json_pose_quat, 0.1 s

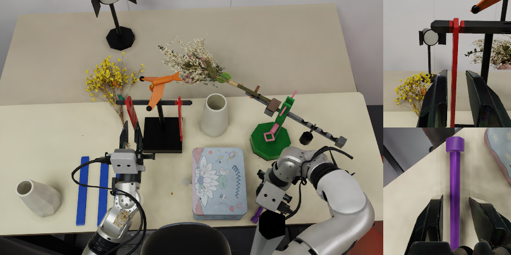R 205 -194 17, -28 21 -94, 58 81 1, 25. L 350 121 192, 96 -4 26, -5 -100 1, 17. Camera -9 -3 864, 46 -2 -89, -5 -100 -1
{"right": {"position": [0.205, -0.194, 0.017], "rotation": [0.169, -0.302, -0.937, -0.057], "gripper": 0.025}, "left": {"position": [0.350, 0.121, 0.192], "rotation": [0.022, 0.607, -0.010, 0.794], "gripper": 0.017}}

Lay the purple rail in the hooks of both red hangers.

{"right": {"position": [0.205, -0.196, 0.015], "rotation": [0.165, -0.301, -0.938, -0.052], "gripper": 0.024}, "left": {"rotation": [0.021, 0.606, -0.009, 0.795]}}
